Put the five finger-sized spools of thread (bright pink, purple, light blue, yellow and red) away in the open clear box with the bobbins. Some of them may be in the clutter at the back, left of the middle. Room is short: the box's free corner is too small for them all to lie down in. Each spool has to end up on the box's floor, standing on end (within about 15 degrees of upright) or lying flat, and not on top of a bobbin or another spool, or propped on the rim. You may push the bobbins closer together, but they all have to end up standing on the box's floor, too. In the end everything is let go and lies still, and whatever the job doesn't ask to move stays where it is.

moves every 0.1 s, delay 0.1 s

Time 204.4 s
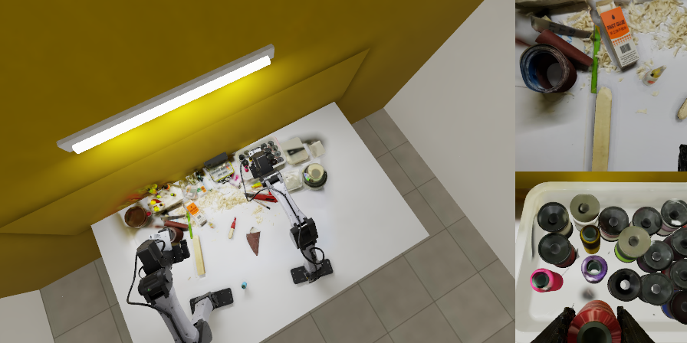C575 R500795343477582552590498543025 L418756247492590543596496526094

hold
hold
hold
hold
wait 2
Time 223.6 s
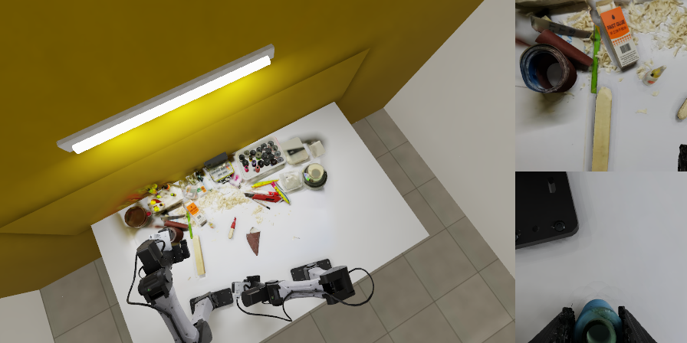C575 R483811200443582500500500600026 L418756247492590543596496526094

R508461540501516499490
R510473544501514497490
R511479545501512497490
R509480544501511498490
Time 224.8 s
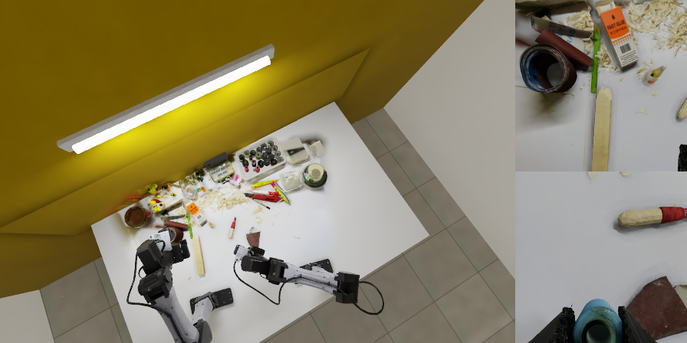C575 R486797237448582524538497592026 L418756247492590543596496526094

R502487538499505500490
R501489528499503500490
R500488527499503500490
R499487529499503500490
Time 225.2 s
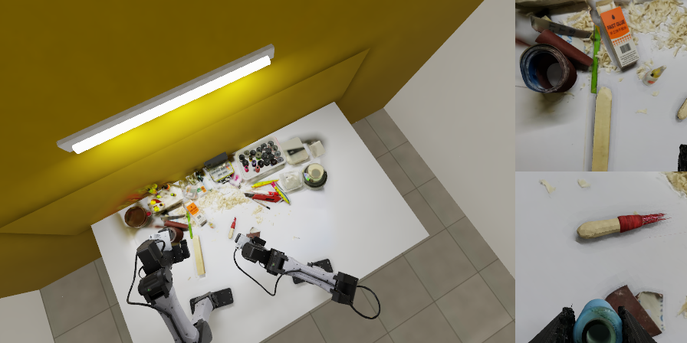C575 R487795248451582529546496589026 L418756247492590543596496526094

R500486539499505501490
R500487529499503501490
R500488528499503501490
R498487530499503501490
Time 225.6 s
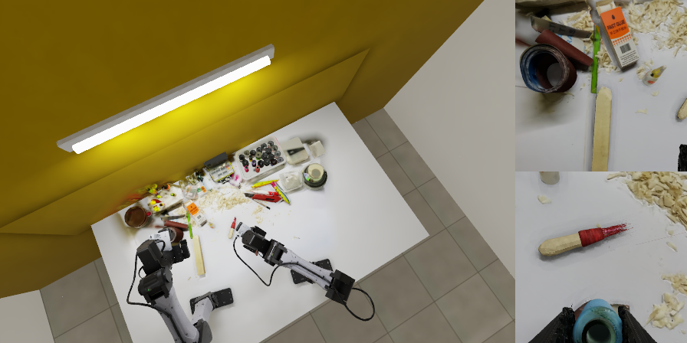C575 R487794260453582533553496585026 L418756247492590543596496526094

R499486540499505501490
R500487529499503501490
R500488528499503501490
R499487530499504501490
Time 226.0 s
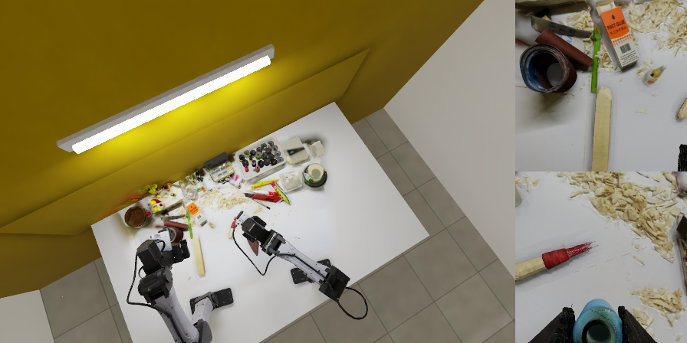C575 R488793271456582537560496580026 L418756247492590543596496526094

R500487540499506501490
R501488530499504501490
R501489528498504500490
R501489531498504500490
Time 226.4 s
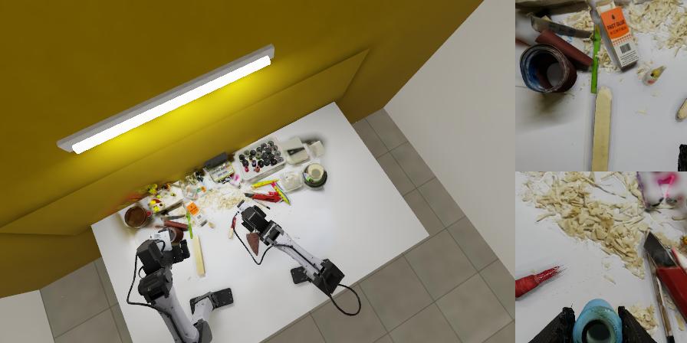C575 R488792283459581541566495575026 L418756247492590543596496526094

R501487540499506501490
R503490529499504501490
R503490528498504500490
R501490531498505500490
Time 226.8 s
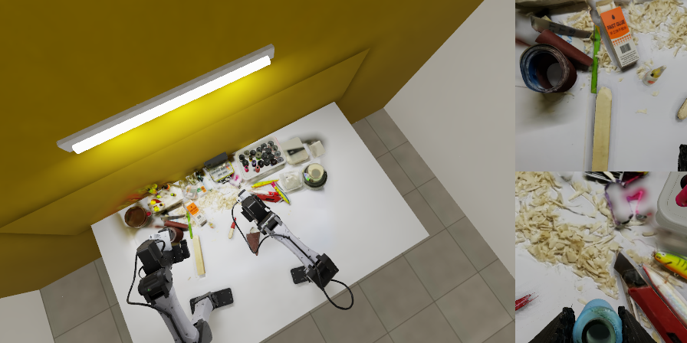C575 R488790294462581545572495569026 L418756247492590543596496526094

R501488541499507500490
R504491530498505500490
R505492529498506500490
R506492532498507500490
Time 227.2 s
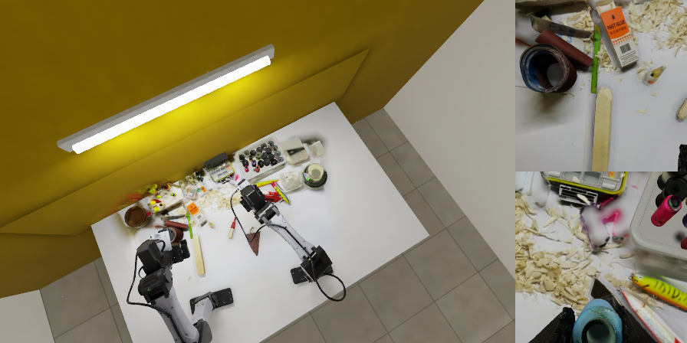C575 R488789305465581547577495564026 L418756247492590543596496526094

R505491541498509500490
R507493531498507500490
R508493531498508499490
R509493532498509499490
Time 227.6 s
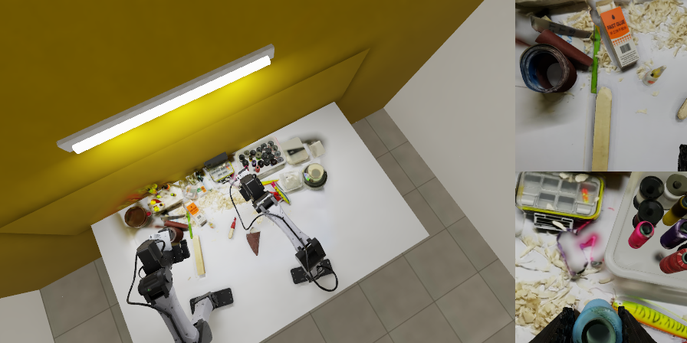C575 R488787317468580550581496559026 L418756247492590543596496526094

R508491542498511499490
R510495530498509499490
R512502527497508498490
R512506522496507498490
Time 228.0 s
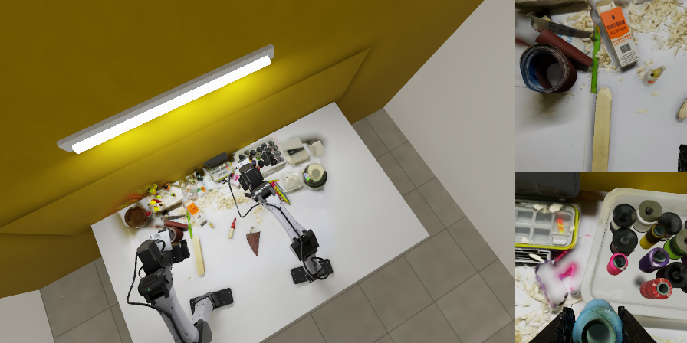C575 R488786328471580553585496552026 L418756247492590543596496526094

R509505525497507499490
R510510519497506499490
R510513511497504499490
R508513506497502500490
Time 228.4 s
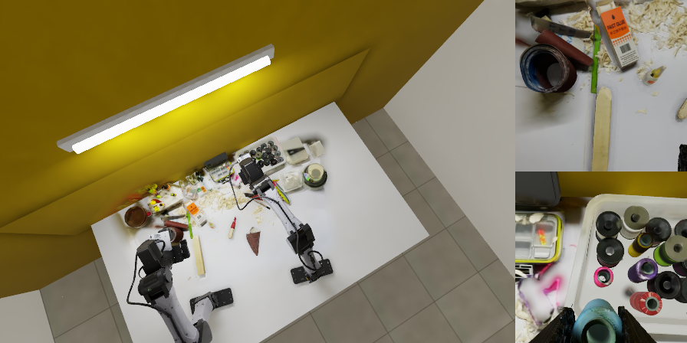C575 R488789335474581553588497548026 L418756247492590543596496526094

R506511506
R506513506
R505512505
R504513504
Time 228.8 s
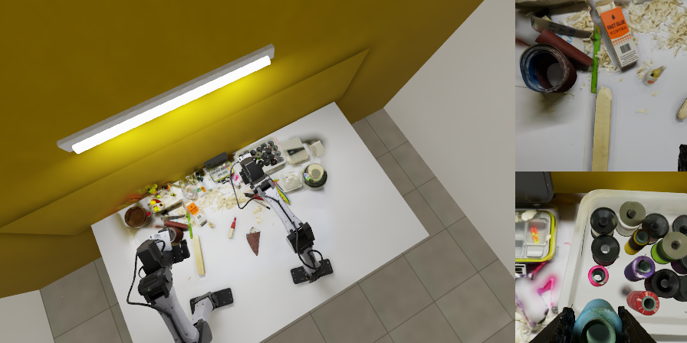C575 R489791336475581553588496547026 L418756247492590543596496526094

R503513504
R502514505
R502512505
R502508505
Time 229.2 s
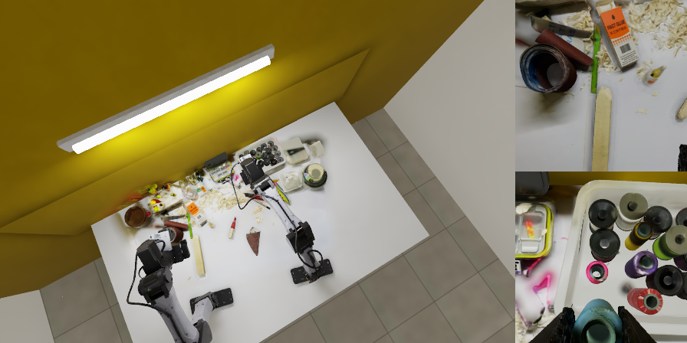C575 R490794336476582552588496547026 L418756247492590543596496526094

R502506505
R503505504
R503505504
R503505503
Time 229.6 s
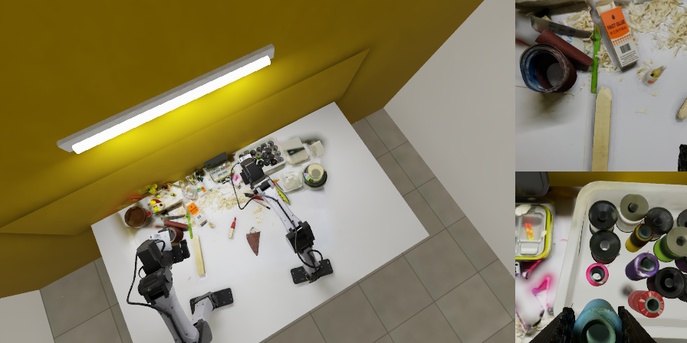C575 R489794336475581552588496547026 L418756247492590543596496526094

R503505503
R503505503
R503505503
R503505503
R503505503
R501504501
R499503500
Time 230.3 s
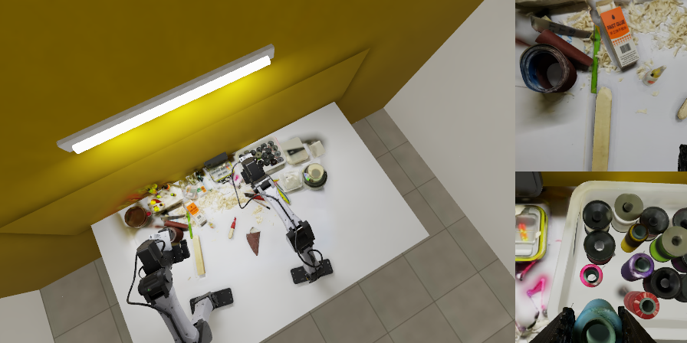C575 R491795337476582553589496546026 L418756247492590543596496526094

R498501499
R498501499
R498501499
R498501499
R498501499
R498501499
R498501499
R498501499
hold
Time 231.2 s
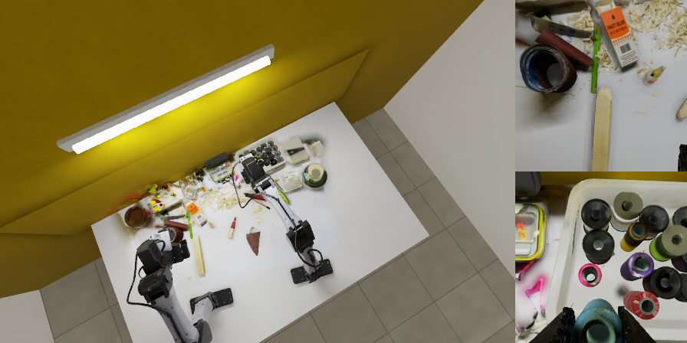C575 R491795337476582552589497546026 L418756247492590543596496526094

hold
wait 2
R499505500
R499512501499500501490
R499518501
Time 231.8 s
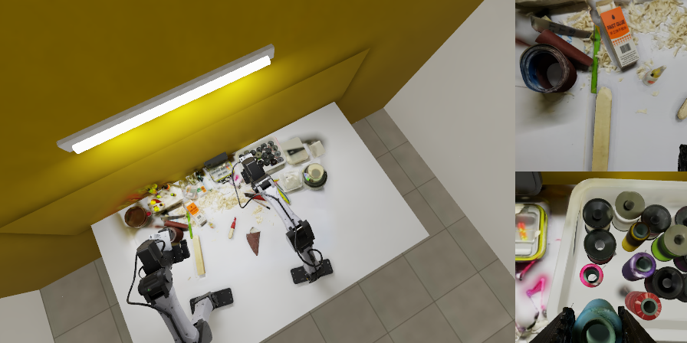C575 R491796337475582552589497546026 L418756247492590543596496526094

R499520501
R499520502500501502490
R499518503
R498516504
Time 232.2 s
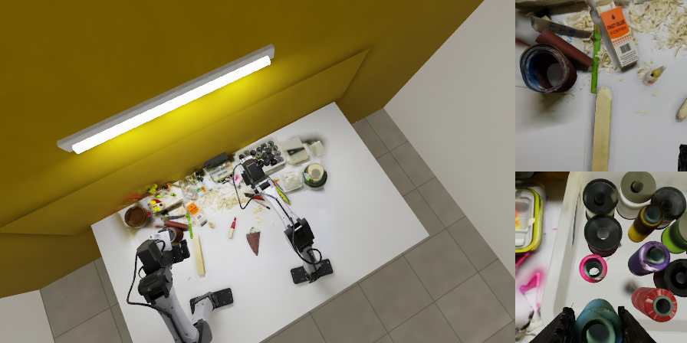C575 R491803336475583550589499546026 L418756247492590543596496526094

R498515505
R499515505
R499514504
R500510503
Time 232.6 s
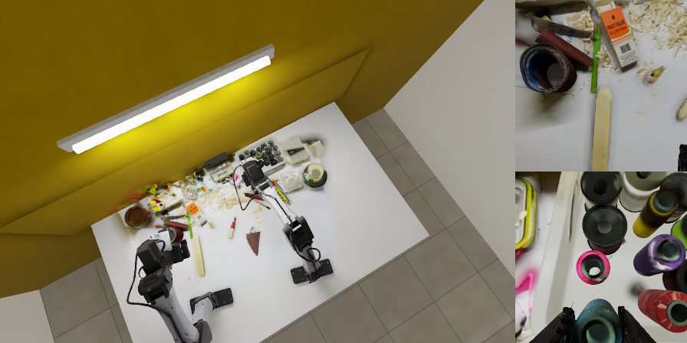C575 R490809336475583550589499546026 L418756247492590543596496526094

R500508503
R500506503
R500507503
R500508502
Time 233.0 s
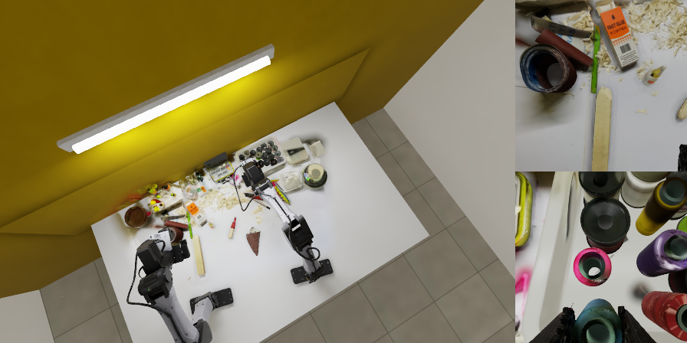C575 R490812337474582551589499546026 L418756247492590543596496526094

R501508502
R501507502
R501504501
R501502501
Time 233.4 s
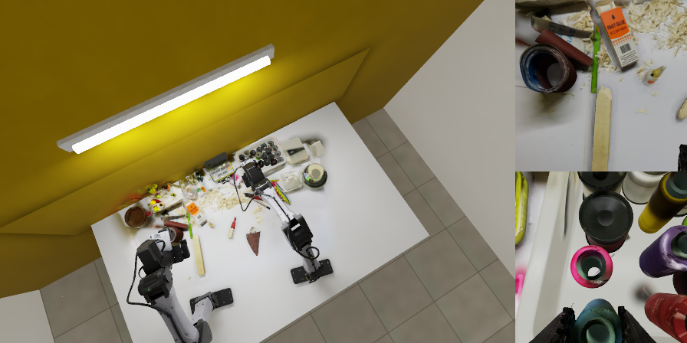C575 R490815337474582551589500546026 L418756247492590543596496526094

hold
hold
hold
hold
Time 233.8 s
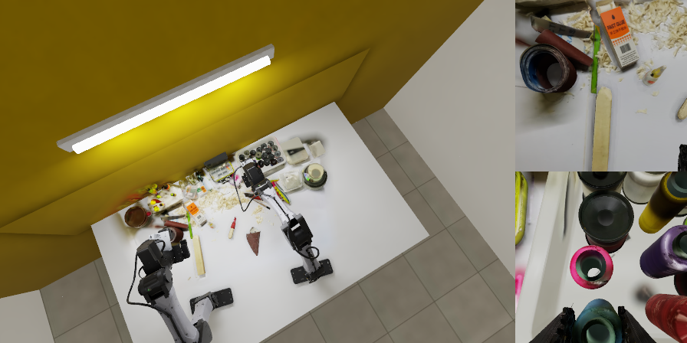C575 R490815337474582551589500546026 L418756247492590543596496526094

hold
R501500501499500500514
R501500501499500500509
R501500501500501500506
hold
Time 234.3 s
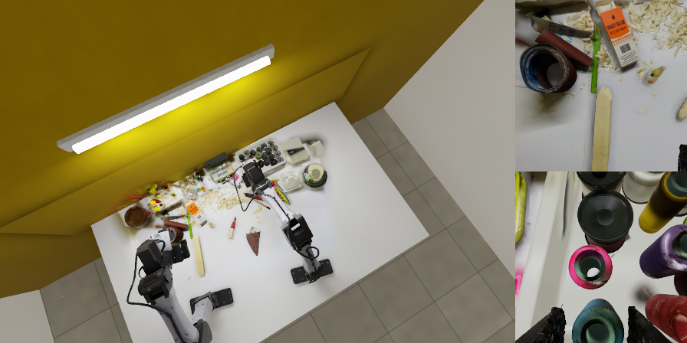C575 R490815337474582551589500546036 L418756247492590543596496526094

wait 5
R499484501502499501500
R498470501505499503500
R499453500507499505500
R500436500510500507500
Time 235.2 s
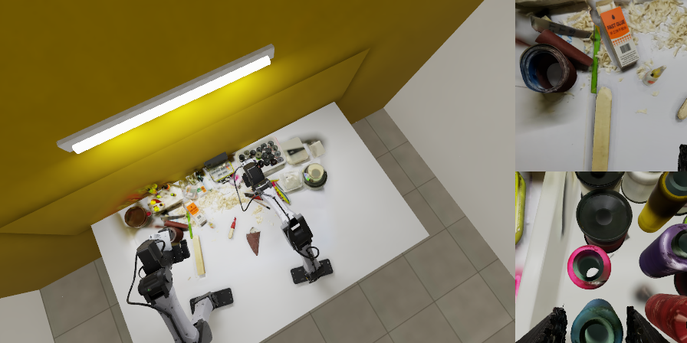C575 R490815337474582551589500545035 L418756247492590543596496526094

R507425490512500507500
R515422481512500507500
R523438471509500506500
R525453469507499505500
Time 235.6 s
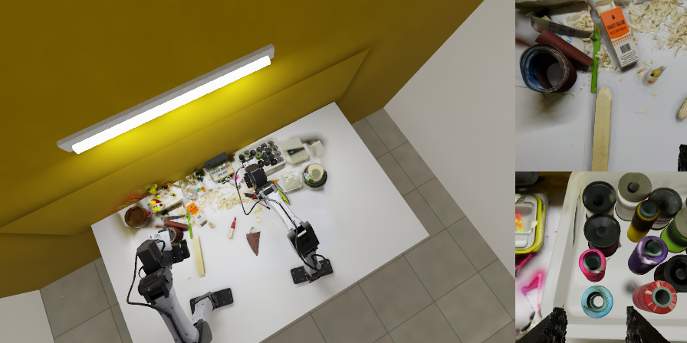C575 R493801333470577557589501545035 L418756247492590543596496526094

R527466468506500503500
R519474479505499503500
R516473480505499503500
R516472482506499503500
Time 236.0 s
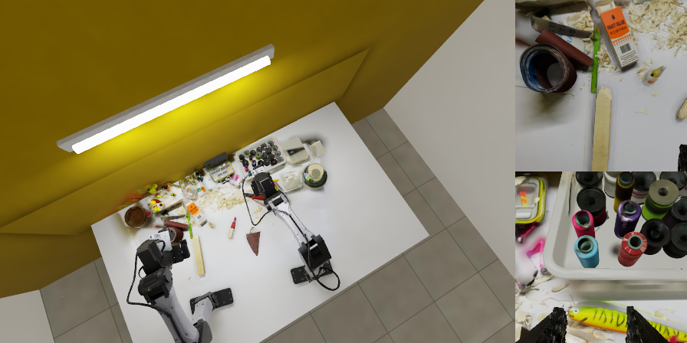C575 R501795324470576558590502544035 L418756247492590543596496526094

R518473478505499502500
R516472480505498503500
R512473484505498503500
R509478488505498502500
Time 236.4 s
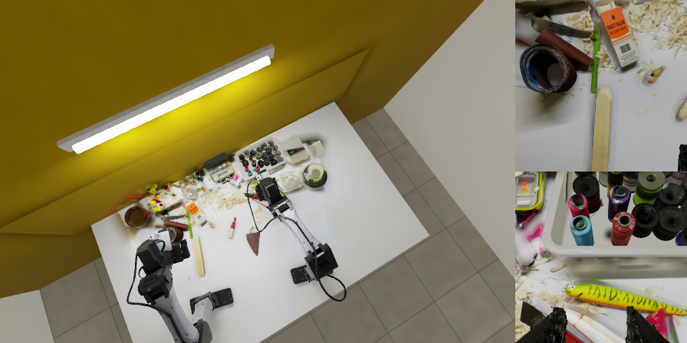C575 R506792318470575559590502543035 L418756247492590543596496526094

R508481489504498501500
R507483490504498501500
R507482490504498501500
R507481490504498501500
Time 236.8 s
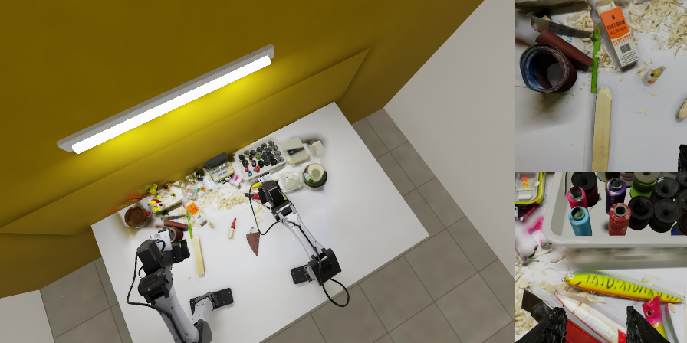C575 R508792315470575559590502543035 L418756247492590543596496526094

R507481490504498501500
R508482490504498501500
R507483491504498501500
R505484493503498501500
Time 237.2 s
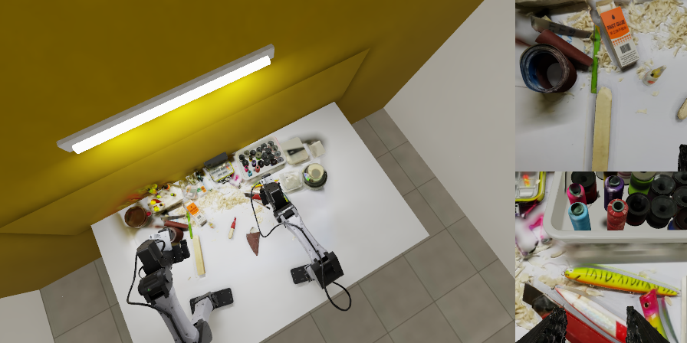C575 R510790313469574560590502543035 L418756247492590543596496526094

R503485495503498501500
R503485496503498501500
R503485496503498500500
R503486496503498500500
R502485496503498500500
R502485496503498500500
R502486496503498500500
R502486496503498500500
R502485496503498500500
R502485496503498500500
R502485496503498500500
R502486496503498500500
R502485496503498500500
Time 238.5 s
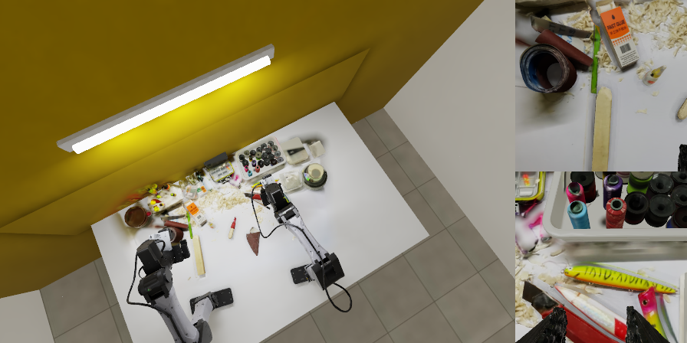C575 R510790312469574560590503543035 L418756247492590543596496526094

R502487496503498501500
R502489496
R502491496
R502492496
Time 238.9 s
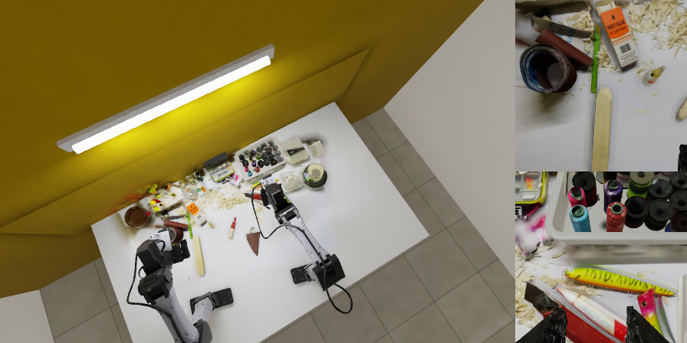C575 R510789312468573561590502544035 L418756247492590543596496526094

R502492497
R502492497
R502491497
R502491497
R502491497
R502491497
R502491497
R502493497
R501497498
